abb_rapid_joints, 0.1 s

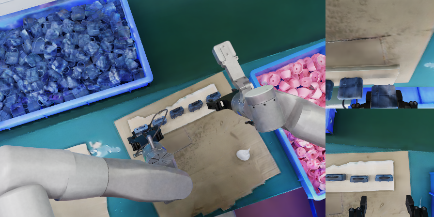R joints 33 57 -47 -121 123 43 -73, 399 -211 137, 42 5 -91, 12 -99 1, 63. L joints -91 6 129 -107 34 37 -68, 389 21 60, 58 7 -81, -12 99 0, 40. Camera 159 35 1098, 26 -8 -96, -30 -95 0
T_ROB_R: MoveAbsJ [33.0,57.1,-47.4,-121.3,123.1,42.9,-73.1], vmax, fine, tool0;
T_ROB_R: g_MoveTo 63.0;
T_ROB_L: MoveAbsJ [-91.0,6.3,129.1,-107.2,33.6,36.6,-68.0], vmax, fine, tool0;
T_ROB_L: g_MoveTo 40.0;

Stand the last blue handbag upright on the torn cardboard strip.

T_ROB_R: g_MoveTo 64.2;
T_ROB_L: MoveAbsJ [-90.7,6.4,129.4,-106.9,33.7,36.6,-67.6], vmax, fine, tool0;
T_ROB_L: g_MoveTo 33.4;
